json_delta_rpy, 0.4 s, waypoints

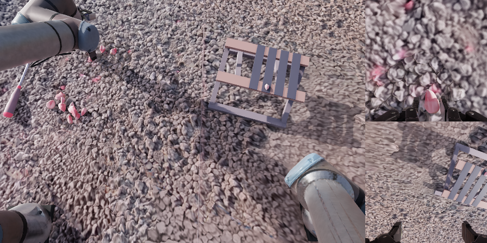R 380 -539 418, 47 2 -88, -2 100 1, 88. L 641 342 27, -1 0 -100, 81 59 -1, 33. Camera 66 -5 764, 34 -2 -94, -3 -100 1

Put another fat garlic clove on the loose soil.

{"left": {"position": {"x": 1.0, "y": -0.1, "z": 29.1}, "rotation": {"roll": 0.0, "pitch": -0.4, "yaw": 0.0}, "grip": 0.46}}
